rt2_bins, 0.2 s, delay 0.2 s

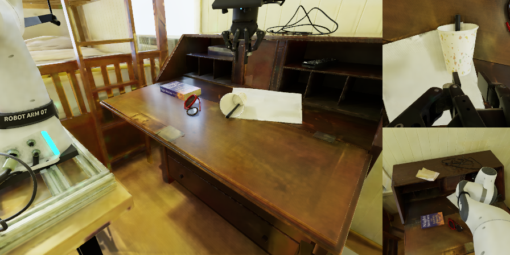R 555 -295 187, 0 0 -100, -17 99 0, 30. Camera -37 -623 299, 63 61 -49, 68 -73 -3

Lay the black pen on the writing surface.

0 114 124 114 130 118 128 168
